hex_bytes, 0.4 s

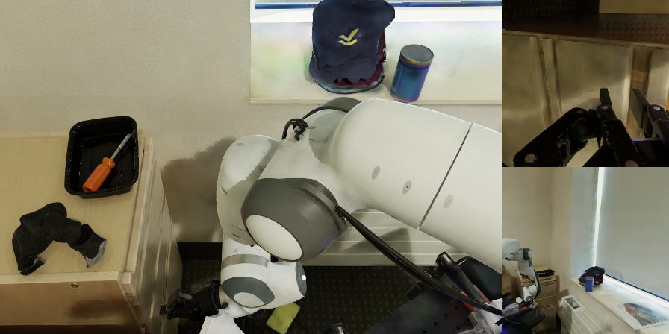R -190 992 424, -85 53 2, -53 -85 1, 26. Camera 741, 0 75 66, 100 0 0

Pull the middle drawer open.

8017F97F7800800800B4F
